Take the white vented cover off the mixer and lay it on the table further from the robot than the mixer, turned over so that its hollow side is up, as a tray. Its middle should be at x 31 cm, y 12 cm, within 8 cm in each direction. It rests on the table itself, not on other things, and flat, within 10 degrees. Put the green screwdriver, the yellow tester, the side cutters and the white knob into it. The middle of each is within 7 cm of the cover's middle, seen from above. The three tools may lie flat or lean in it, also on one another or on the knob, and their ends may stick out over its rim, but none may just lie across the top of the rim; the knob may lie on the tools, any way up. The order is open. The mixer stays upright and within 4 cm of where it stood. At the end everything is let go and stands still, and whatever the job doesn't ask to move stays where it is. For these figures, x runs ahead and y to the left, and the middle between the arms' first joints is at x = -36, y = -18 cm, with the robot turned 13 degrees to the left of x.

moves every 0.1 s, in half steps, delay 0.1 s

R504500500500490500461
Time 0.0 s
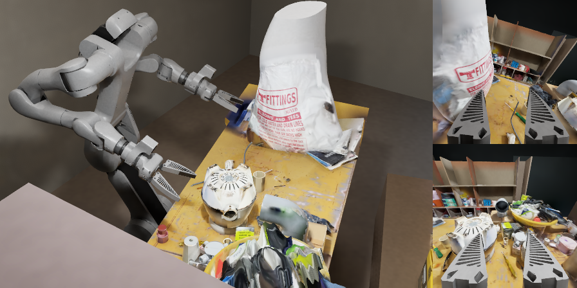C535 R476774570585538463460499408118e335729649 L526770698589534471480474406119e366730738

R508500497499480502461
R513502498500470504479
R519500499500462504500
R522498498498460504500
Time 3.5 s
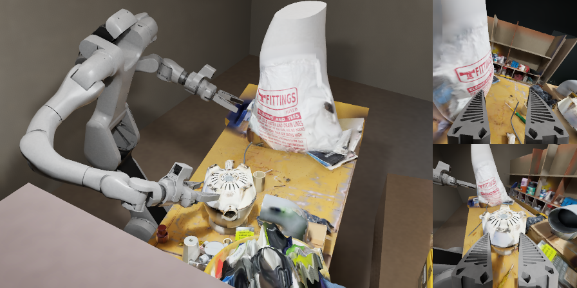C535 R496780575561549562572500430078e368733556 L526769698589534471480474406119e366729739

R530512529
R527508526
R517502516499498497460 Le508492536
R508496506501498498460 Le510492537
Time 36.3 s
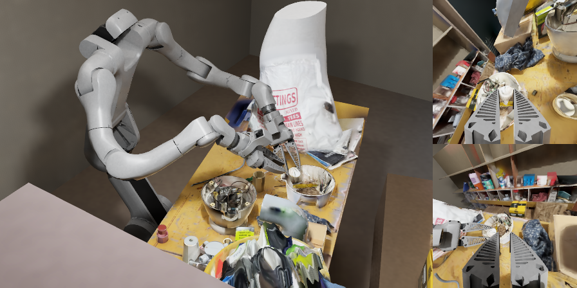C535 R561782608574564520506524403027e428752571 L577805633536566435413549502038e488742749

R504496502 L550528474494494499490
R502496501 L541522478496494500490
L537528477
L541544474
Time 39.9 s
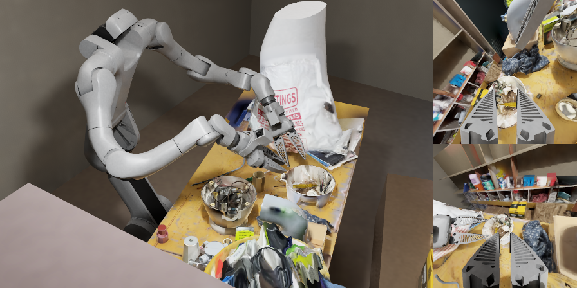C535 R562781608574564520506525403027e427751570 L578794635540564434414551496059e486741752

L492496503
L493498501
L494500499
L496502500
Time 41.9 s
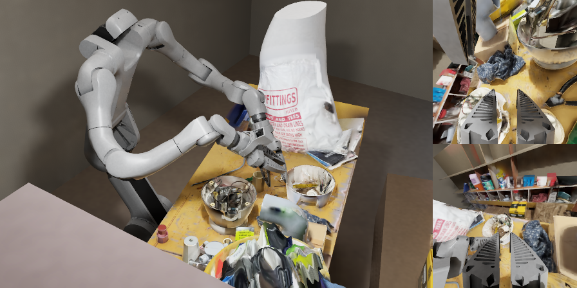C535 R562781608574564520506525403027e427751570 L558811621526575439415548522059e491742744

L471510496525530495500
L478502500525530495500
L484494505523530494500
L483494507523530494500
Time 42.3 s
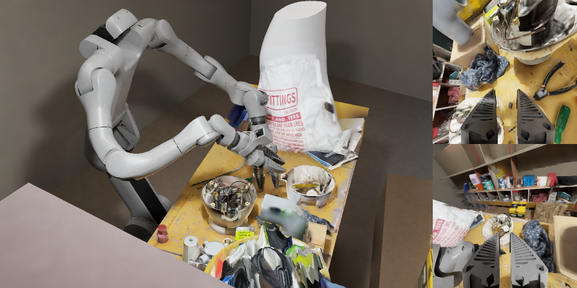C535 R562781608574564520506525403027e427751570 L550815621515584448422542546059e498736739

L485492510523530494500e544442476
L485490510522530496500e545434474
L496482516522530493500
L493482514523530494500
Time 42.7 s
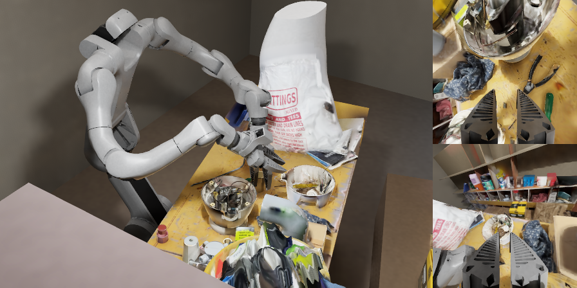C535 R562781608574564520506525403027e427751570 L544816624506592461435533568059e506726733

L488488514522530496500e532442460
L487488511522530496500e533438459
L495482513522530493500
L488486510522530496500
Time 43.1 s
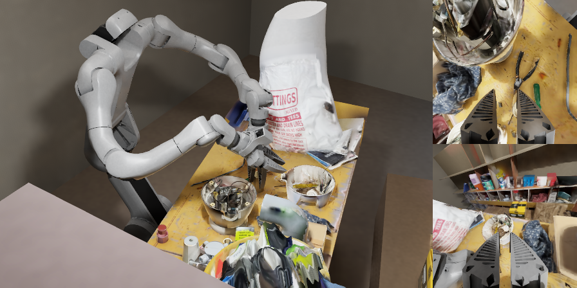C535 R562781608574564520506525403027e427751570 L539816629500597477451520585059e511716726

L485496512522530496500e524420441
L493494510522530493500
L504500497513522493500
L500514496508514497500e504470462
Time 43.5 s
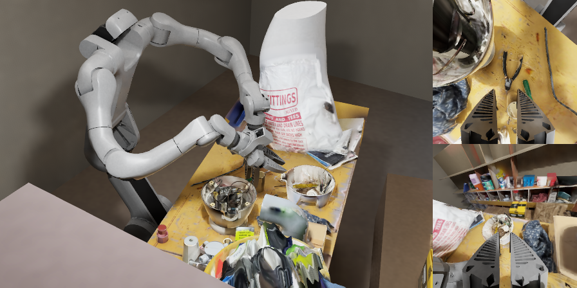C535 R562781608574564520506525403027e427751570 L535818632498600493469506595059e515705716

L499522502505508498500e502472470
L509508491502506496500
L506506492
L500510496500504500500
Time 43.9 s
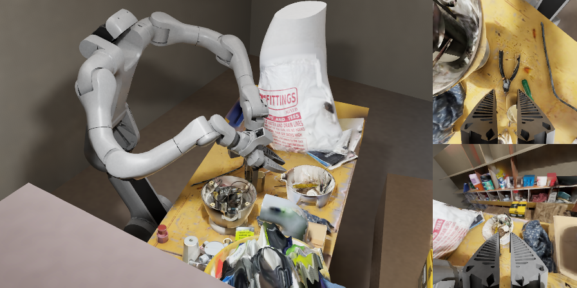C535 R562781608574564520506525403027e427751570 L534822633499600498474502597059e515701710

L499512497e500472478
L499514497501504498500e501464473
L515496490500504496500
L509500491
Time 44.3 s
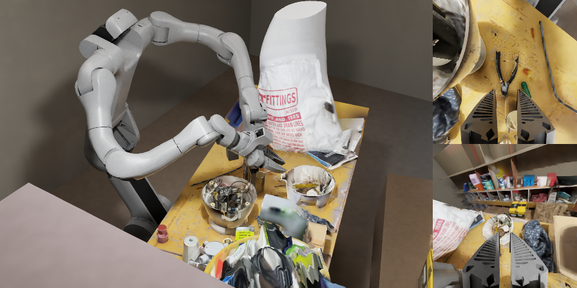C535 R562781608574564520506525403027e427751570 L533825634498600499476501597059e515699707

L502504496
L502502496e499478484
L502502496e499478484
L513490489
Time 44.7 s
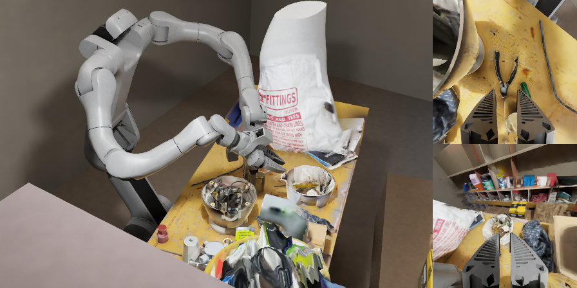C535 R562781608574564520506525403027e427751570 L532826634498600500476500597059e515697705

L506494492
L503498495
L504500497
hold
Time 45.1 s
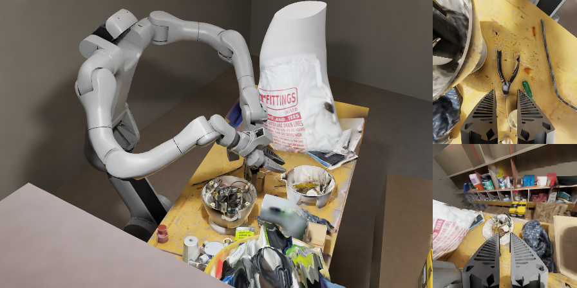C535 R562781608574564520506525403027e427751570 L533825633498600499476501597059e515695704

hold
hold
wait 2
L502514501501502498500
L504528502
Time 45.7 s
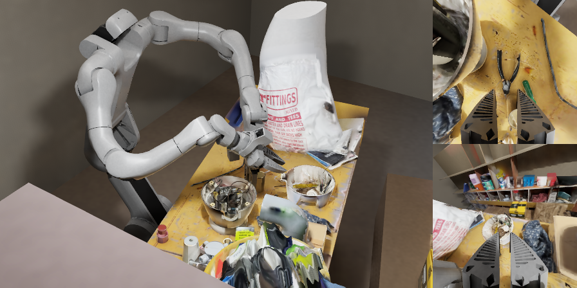C535 R562781608574564520506525403027e427751570 L534825633499600499477501597059e515696704

L502536501500504500500
L499536502e496504482
L498528504e496496482
L502512496
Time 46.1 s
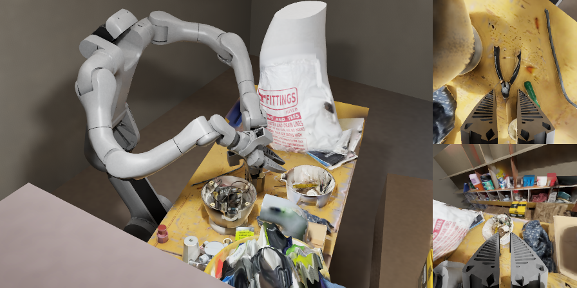C535 R562781608574564520506525403027e427751570 L534832634499600499479501598059e514697701

L500504496498500499469
L496502498500500500469
L497502501500498500486
hold
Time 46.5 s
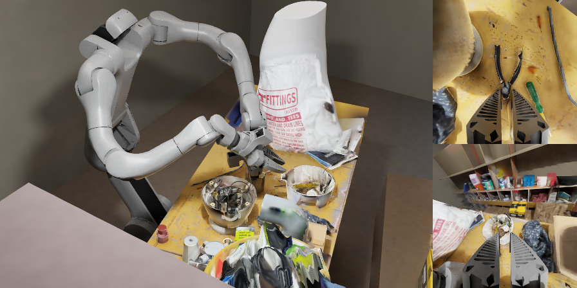C535 R562781608574564520506525403027e427751570 L534833633499600498479502598029e514697700

hold
hold
L494482503500500500471
L486462504500500500471
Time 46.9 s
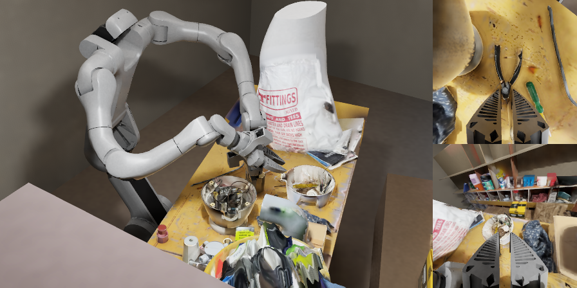C535 R562781608574564520506525403027e427751570 L534832633499600498479502598029e514696701

L480438503502498501472
L477424501e504436514
L474416502e502426514
L480412499
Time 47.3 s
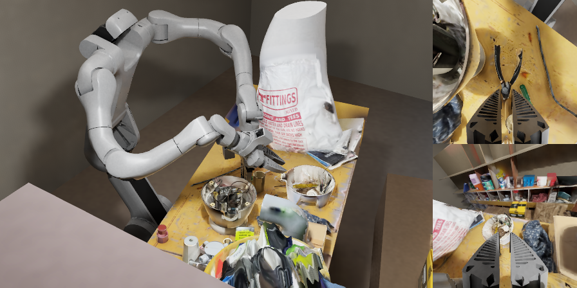C535 R562781608574564520506525403028e427751570 L528821634498600499478501598029e515689703

L491446500
L499480502
L500496504
L500498504
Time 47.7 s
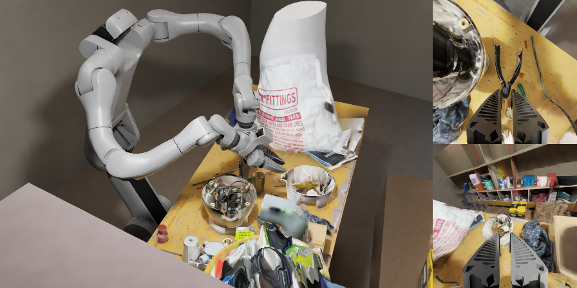C535 R562781608574564520506525403028e427751570 L527813633499600498479501598029e515682705

L500498504
L498498504
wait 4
L508492515496492495490
L516484531490484493490
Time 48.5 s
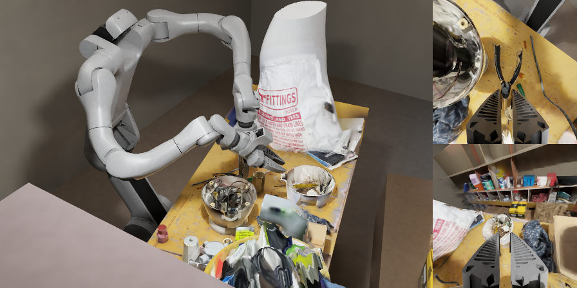C535 R562781608574564520506525403028e427751570 L526812634499600498477501597029e515681707

L539478543486474488490
L555476547484468487490e497474582
L542484531489480490490e496480550
L548484521489480490490
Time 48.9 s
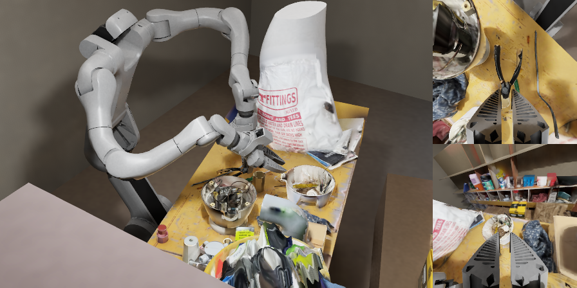C535 R562781608574564520506525403028e427751570 L533809642507599491462511592029e515678720

L561486521486474488490
L554490522489478492490
R494510511497498501524 L555492515489480492490
R489518521496494503524 L567492510488478489490
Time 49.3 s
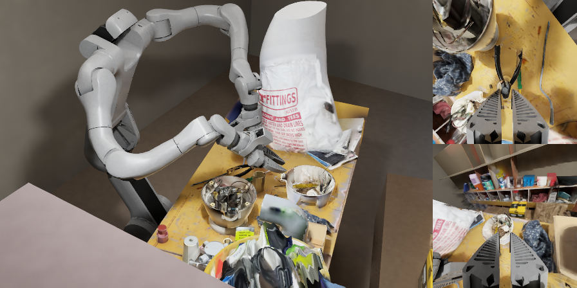C535 R562781608574564520506524403032e427751570 L542806646514598485450520584029e515677728

R486520522494492503514 L565494509488478489490
R482526526493490505500 L566498508489478492490
R479528532491488504500 L571500506489476492490
R479530536491486504500 L578500507489476492490
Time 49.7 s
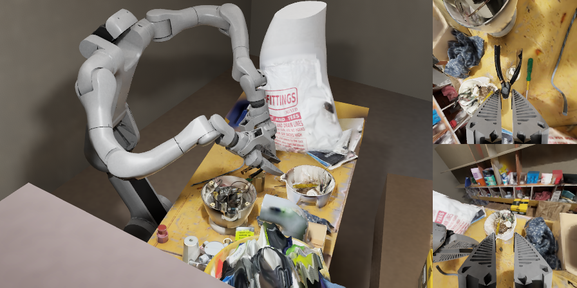C535 R559786613571567522510521403050e428752570 L556804648524595480439530573029e514679732

R479528536491486504500 L574500505489478492490
R479526532491486504500e503490490 L577500504489478492490e500532509
R479526532491486504500e502488488 L577502504489478490490e502534505
R491512513495494502500 L550510508495484493490
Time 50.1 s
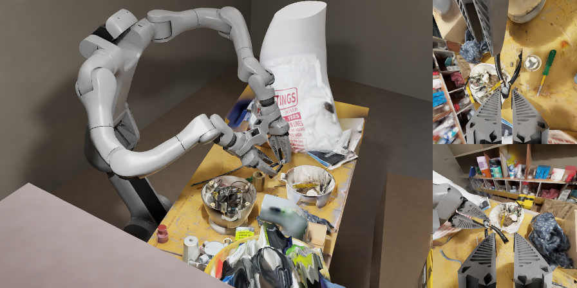C535 R554792621566571525520516403050e428751570 L571802648532592477431540560029e514683734

R490510515496494500500 L549510505494486495490
R483518523495490502500 L566504499490482493490
R478524529493488505500 L578504502489478490490
R486516518494492503500 L549506501492486494490
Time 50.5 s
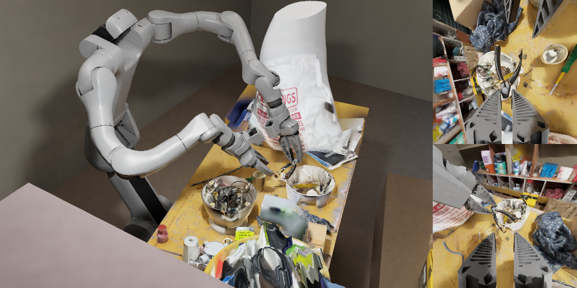C535 R551796625564572526525513404050e429750569 L583803649540589476426546549029e514687733

R484518518494490503500e507486488 L544522498496490495490
R475528525491488504500e507484486 L556534493494490495490
R485514519493490501500 L544530489495492497490
R483512523492490503500 L527542487
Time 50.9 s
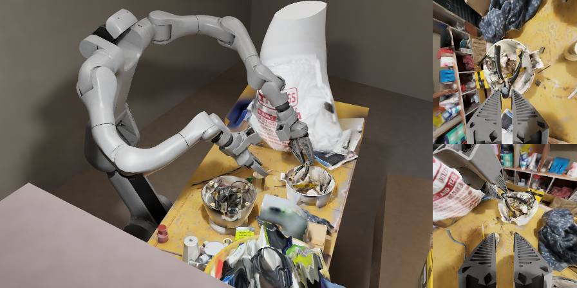C535 R546801630559576527532509406050e430749569 L594806649545586476424551540029e515691729

R473524529491486504500 L526552480
R464528535490484506500 L521552482
R464524531490484506500e515484492 L516540483
R465520529490484506500e515480488 L509522487499502497518
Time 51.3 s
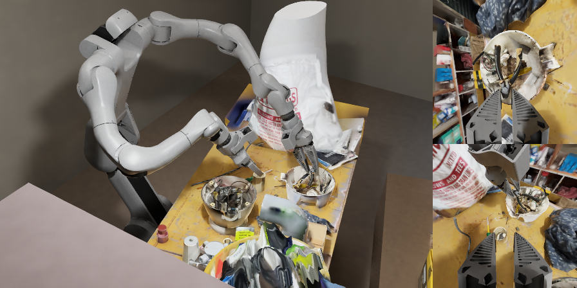C535 R540806637554579528541505409050e432748569 L598815647545586477423550539029e516696723

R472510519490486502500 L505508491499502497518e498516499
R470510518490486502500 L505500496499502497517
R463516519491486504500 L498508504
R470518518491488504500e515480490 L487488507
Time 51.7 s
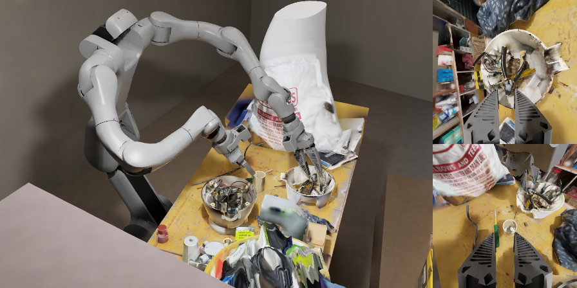C535 R533809642549583529550501413050e435746568 L600816645546586476424552539045e516698723

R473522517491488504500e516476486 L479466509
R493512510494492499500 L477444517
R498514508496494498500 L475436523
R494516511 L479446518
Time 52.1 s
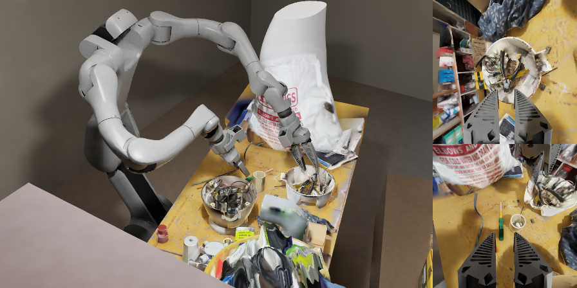C535 R528814645544585528556498417050e437743567 L594809647545586475424551539045e515694728

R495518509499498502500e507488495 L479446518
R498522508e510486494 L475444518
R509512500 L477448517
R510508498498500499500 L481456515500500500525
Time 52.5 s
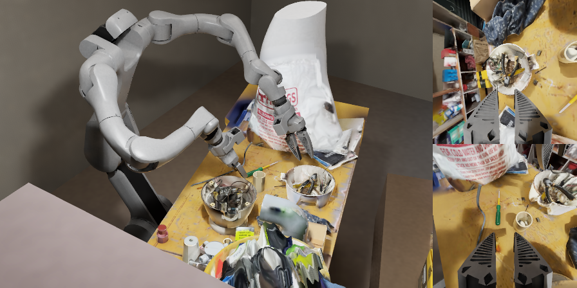C535 R527818647543586528558498418050e438743567 L589798650545586475424552540045e514688735

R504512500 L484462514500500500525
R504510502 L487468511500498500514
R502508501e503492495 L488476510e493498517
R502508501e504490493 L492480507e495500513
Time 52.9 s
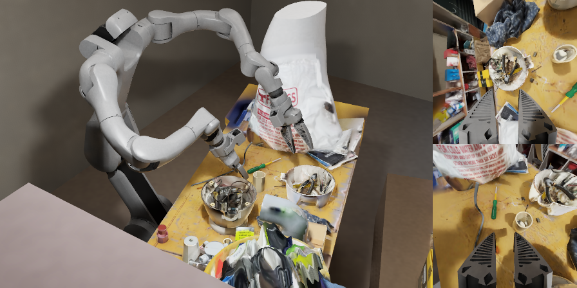C535 R527820647543586527558497418050e438743567 L586791652545586475424552539069e513685739

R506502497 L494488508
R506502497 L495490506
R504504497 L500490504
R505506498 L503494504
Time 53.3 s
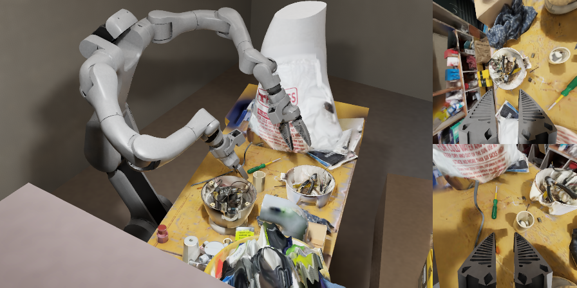C535 R527821647543586528558497418050e439742567 L584788652545586476424551539069e512684741

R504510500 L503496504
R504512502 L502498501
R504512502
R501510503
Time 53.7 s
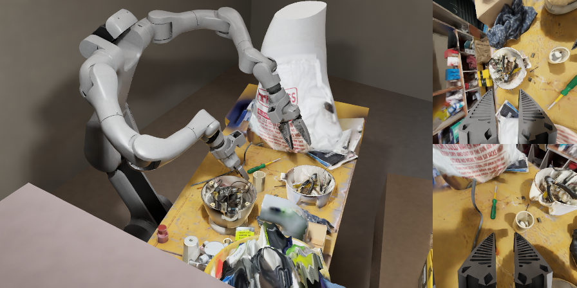C535 R528822647543586527558497418050e439742567 L584788653545586476423551539069e512684741

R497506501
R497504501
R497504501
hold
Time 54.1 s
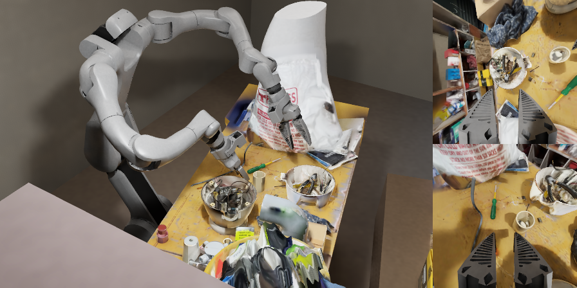C535 R528822648543586527558497418050e439742567 L584788653545586476424551539069e512684741

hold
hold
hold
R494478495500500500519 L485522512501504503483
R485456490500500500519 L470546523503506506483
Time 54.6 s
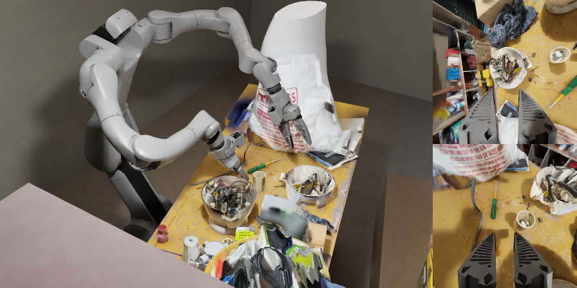C535 R528822648543586527558497418054e439742567 L584788653545586476424551539065e512684742

R481442485500498500511 L459560526504508509492
R481442481 L458558523503510508500
R481440481 L457560525503510508500
R487458486 L470542518502508505500
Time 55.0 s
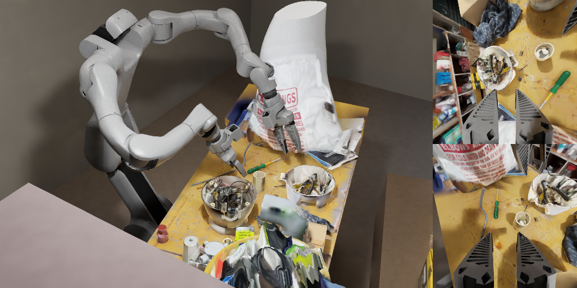C535 R524812646543586528558498418067e438739563 L577799658539589476423546545051e510687745

R486458484 L466536518503510508500
R480450483e498462470 L457542522504514514500
R477444479e496456464 L447550528507516517500
R490458484 L467532519503510511500
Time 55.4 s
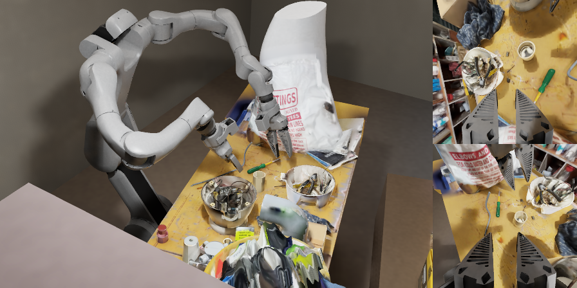C535 R519804643542586528558498419067e437734559 L569807663530592476424539552051e509689748

R487456482 L462526521504514514500e493510512
R474444480 L447528528509520521500e494510511
R481454481 L456524524507516517500
R482460479e490458472 L457512518506518519500
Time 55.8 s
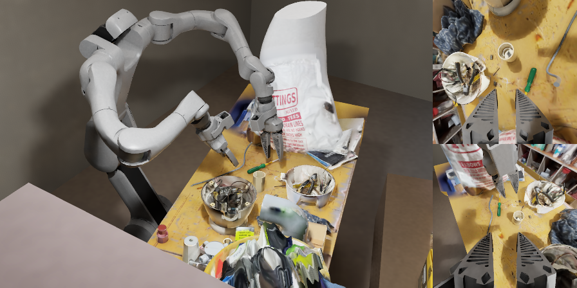C535 R515796640542586528558498418067e435728554 L560813667518596478426528561051e508690750

R474454480e485450468 L449504520509524525500
R480448478 L444502520510528528500
R483456480 L447502515508528527500
R490472488 L467502507505518516500
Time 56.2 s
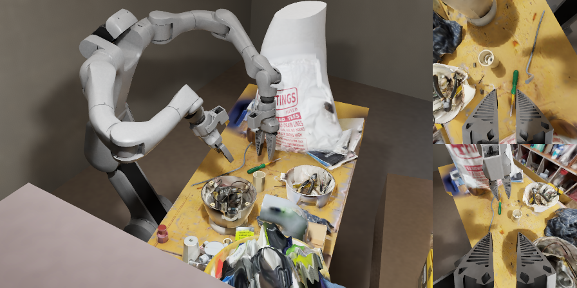C535 R510788637542586528558498419067e433721549 L550815672498599483434511574051e509689748

R497482494 L482514500503510508500
R497488496e498476490 L484524501503506508500
R497488496e497474489 L481530501503506508500e510500476
R503484495 L482526500501504507500e509496478
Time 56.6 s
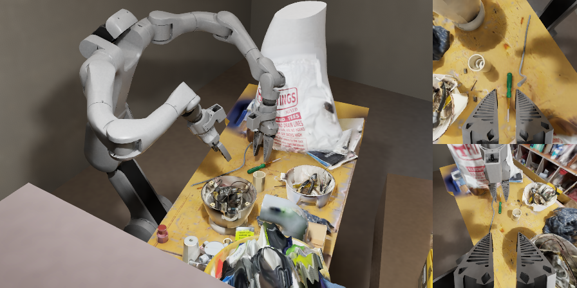C535 R508786636542586528558498419067e431718547 L546818673490599487439504579051e511690744

R502488496 L496510491
R497492501 L497508492497502501500
R496492503 L494510495
R497494501 L493512496499502502500
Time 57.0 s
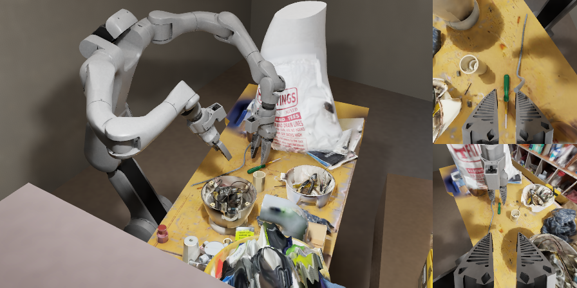C535 R508785635543586528558497419067e431716546 L544821674488598488440503580051e512690741

R498494499 L495512497501504503500e507494483
R498494499e499482493 L495512497e506492480
R497492501e499480493 L501502489
R505490498 L500498491
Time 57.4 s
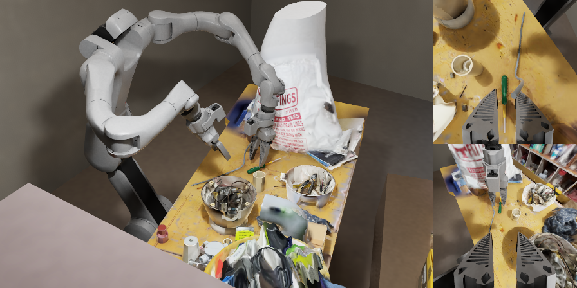C535 R507784635542586528558498419067e431715546 L543824674486598489442501581051e513690738

L499498493
L499498493
L499498493
L499498493
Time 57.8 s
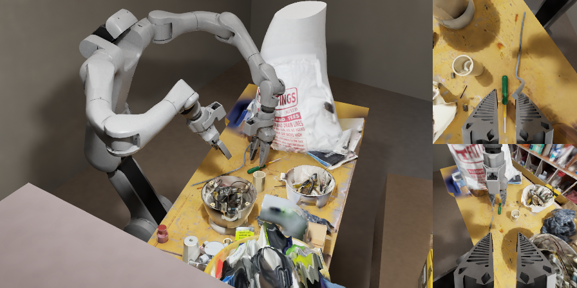C535 R508784635543586528558497419067e431714545 L543824674486598489442501581051e513690738

L497498496
L499500497
hold
hold
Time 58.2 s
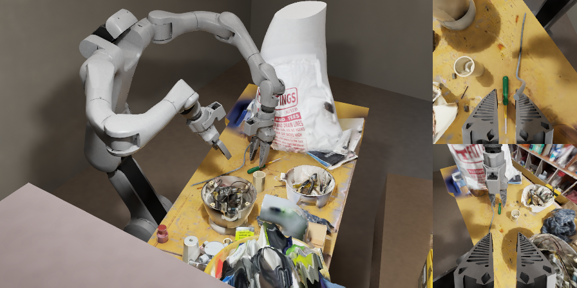C535 R508784635543586528558497419067e431714545 L543824673486598488442502581051e513690738

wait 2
L504514502495500509500
L507526504490500515500
L504536505492500511500
L498538504495502509500
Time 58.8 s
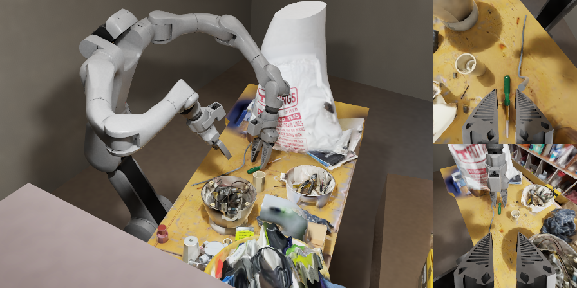C535 R508784635543586528558497419067e431714545 L544827673481597484442502581051e514693736

L496528498
L496520500
L496510498500500500464
L498504499500500500464e502494492
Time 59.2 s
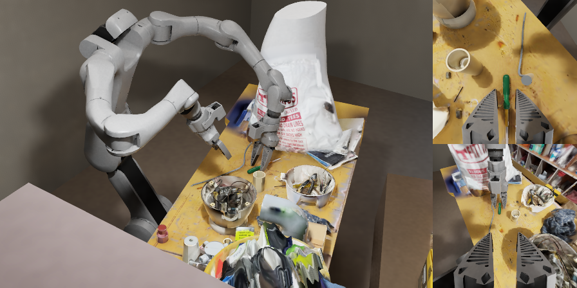C535 R508784635543586528558497419067e431714545 L544831673478596482442502582042e514697733

L500502500500500500482e502494492
hold
hold
hold
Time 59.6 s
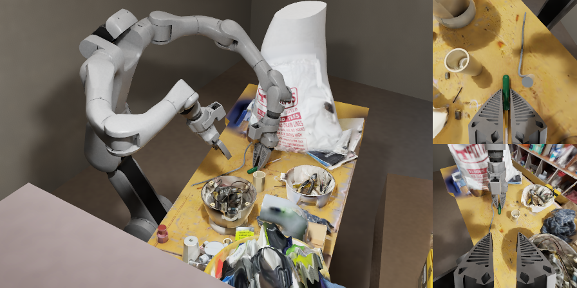C535 R508784635543586528558497419067e431714545 L544832673478596482442502581018e514696732

L502480501500500500482
L504462502500500500482
L508438506502498501483
L511424508
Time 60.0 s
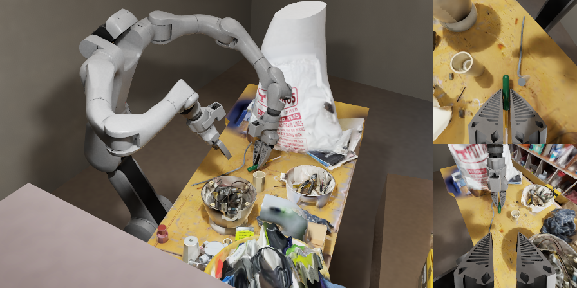C535 R508784635543586528558497419067e431714545 L544827673477596482442502582018e514693734

L514418507
L511418508
L508448506
L505480503
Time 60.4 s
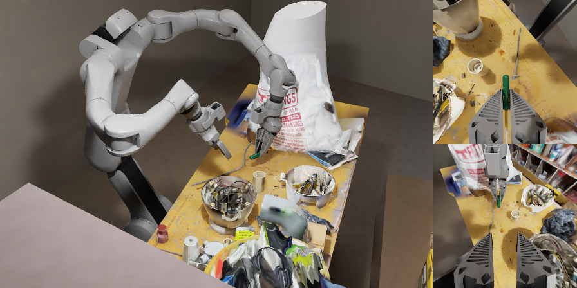C535 R508784635543586528558497419067e431714545 L546813674478596482442501581018e513686738

L500496504
L498498504
hold
hold
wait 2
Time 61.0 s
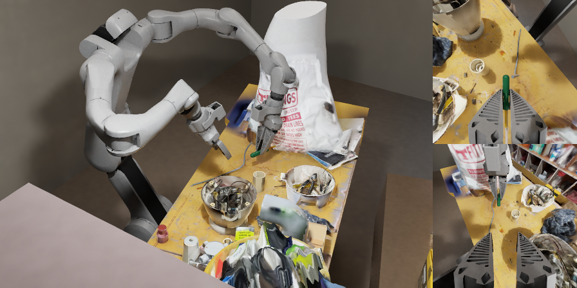C535 R508784635543586528558497419067e431714545 L546811675478596482442501581018e513685739

hold
L519500481496504491490
L541498461491508482490
L555496447488510476490
L555494443488510476490
L555494443487512477490
